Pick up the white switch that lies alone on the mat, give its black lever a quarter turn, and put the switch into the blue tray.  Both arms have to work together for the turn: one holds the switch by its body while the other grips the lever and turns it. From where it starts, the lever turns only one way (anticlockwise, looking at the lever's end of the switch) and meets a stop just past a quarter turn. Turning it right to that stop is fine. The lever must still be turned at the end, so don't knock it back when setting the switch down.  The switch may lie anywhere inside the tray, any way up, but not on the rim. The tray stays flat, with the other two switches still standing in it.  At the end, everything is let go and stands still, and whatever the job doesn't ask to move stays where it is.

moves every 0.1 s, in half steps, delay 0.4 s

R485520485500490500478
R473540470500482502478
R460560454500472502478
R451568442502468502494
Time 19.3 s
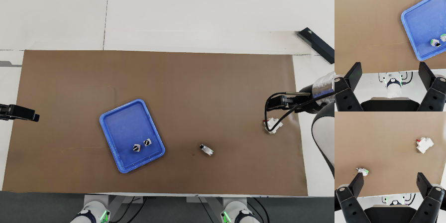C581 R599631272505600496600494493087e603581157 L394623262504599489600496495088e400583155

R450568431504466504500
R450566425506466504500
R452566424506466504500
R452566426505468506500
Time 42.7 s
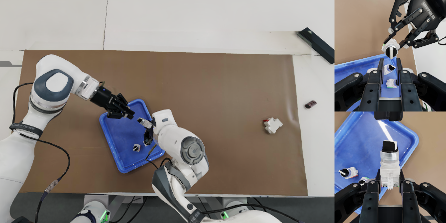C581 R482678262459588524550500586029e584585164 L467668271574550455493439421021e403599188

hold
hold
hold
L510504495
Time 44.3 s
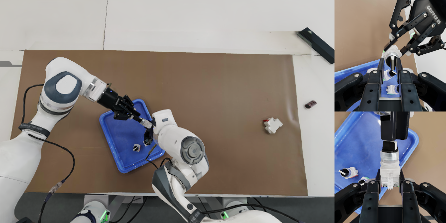C581 R482678262459588524550500586029e584585164 L473670269574549454492439421021e405599188

L502504482504496504479
L499502484504496504479
L499502484504496504479
R498498498 L497506488504494504493
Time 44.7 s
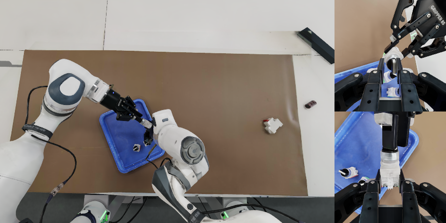C581 R482678262459588524550500586029e584585164 L475672269574549455493439421021e405599188

R496498498 L497506488504494504493
R496498498 L497506488504494504493
R496498498 L497506488504494504493
R496498498 L497506488504494504493
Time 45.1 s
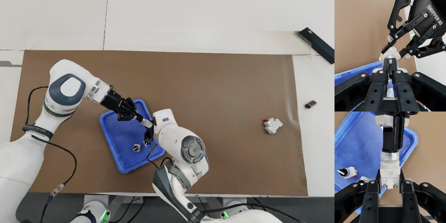C581 R483679262459588524550500586029e584586164 L475671268574549454492438422007e405598188

R496498498 L497506488504494504493
R498498498 L497506488504494504493
L497506490
L499506490
L501506492
L503506492
L503506494
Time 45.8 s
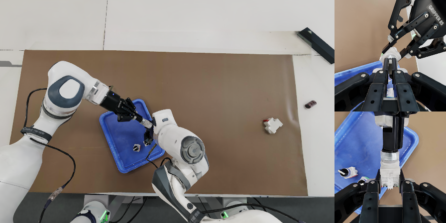C581 R482679262459588524550500587029e584586164 L475671267575551457495440420007e405597186

L503506494
L503506494
L503506494
L503506494
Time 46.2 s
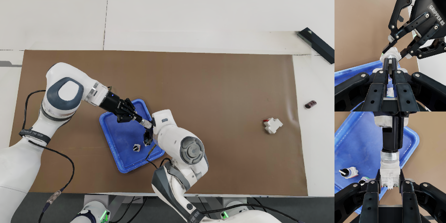C581 R482679262459588524550500587029e584586164 L475671267575552458496440420007e405596184

L503506492
L503506492
L501506492
L501504494
L501504492
L501504492
L501504494
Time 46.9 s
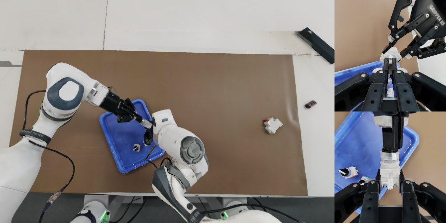C581 R482679262459588524550500587029e584586164 L475671267575551458496440420007e405596184

L501504492
L501504492
L501504492
L501504492
L501504492
L501504492
L499504492
L499504492462478519493
L501504492428454540493
R500496502 L501504492403438554493
R500496502 L501502492422450543493
R502496504 L501502492416446547493
R502496504 L503500492405438552493
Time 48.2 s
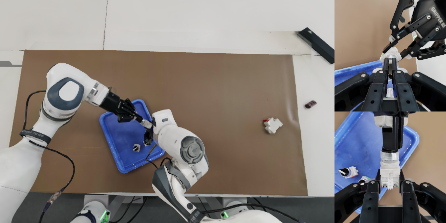C581 R482679262459588524550500587029e584586164 L475671267575551458503434425007e405596184

R502496504 L503500492393430559493
R502496504 L505498492416448545493
R502498504 L505498490414444547493
R502498504 L505496490403438552493
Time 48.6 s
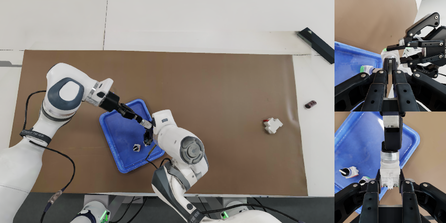C581 R482679261459588524550500587029e584586164 L475672267575552459539415464007e406596184

R502498504 L505496490424452540493
L507494491452472524493
L507494489475488512493
L507494489484496505493
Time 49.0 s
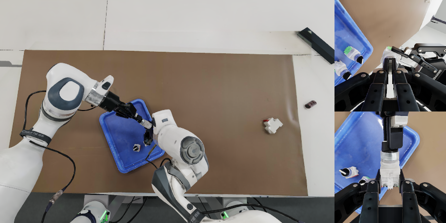C581 R482679261459588524550500587029e584585164 L474672267575552459563425519007e407596184

L507494489488498503493
L507494489490500501493
L507494489490500501493
L507494489490500501493
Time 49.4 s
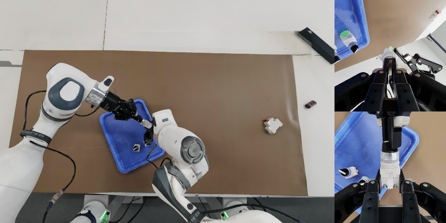C581 R482679262459588524550500587029e584585164 L474673268575553459567440545007e407596184

R500498502502502500533 L507494489490500501493
R500498502502502500532 L507494489492500501493
R500498502502502500533 L507494489492500501493
R500502498500500498525 L505494490492500501493
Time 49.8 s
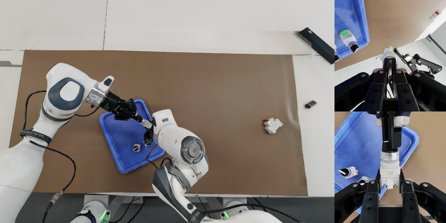C581 R482679262459588524550500587029e584585164 L474673268575552459567441546007e407596184

R501510490498500496513 L500488498494500501493
R499512486 L496484504
R499514486 L496482506
R499514486 L496482506
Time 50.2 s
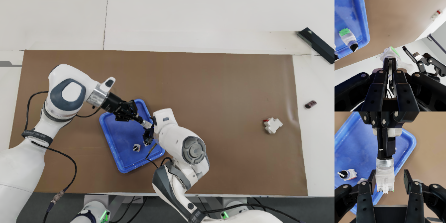C581 R482677263458587526551499586055e584585164 L475674266574552458567442546007e407596184

R499514486 L496482506
R499514486 L496482506
R499514486 L496482506
R501514488 L495484508
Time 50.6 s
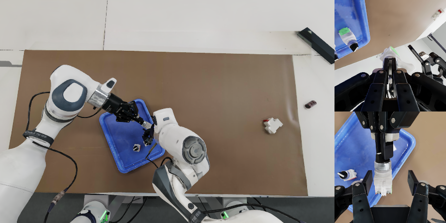C581 R482677264458587526551499586061e584585164 L476674265574552457567442546007e408596184

R518506479 L481482516499498506493
R536496475 L466482523503498510493
R559482465 L456494524512500523493
R580468453 L448510520519502536493
R593460444 L452524516524502544493
R600456438 L462534517528500549493
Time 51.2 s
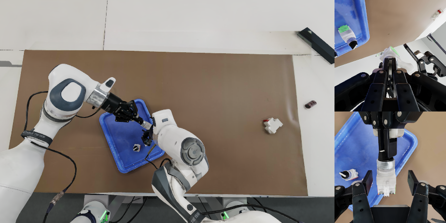C581 R482677262458587526551499586061e584585163 L475672266574552458567443548007e407595183

R593460440 L469542511530500551493
R583468445 L472550504530500551493
R558482459 L472554500530500549493
R536494473 L472556498530500549493
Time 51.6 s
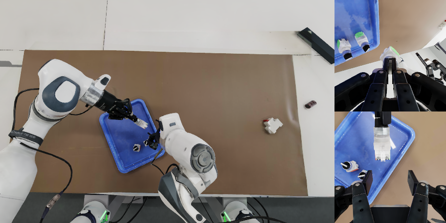C581 R490674258459588526552499585061e589582157 L468673268565565462575450543007e407594181

R519502484 L474556498530500549493
R511506489 L476554498530500547493
R508504495 L480554500530500547493
R506500497 L482552500530500547493
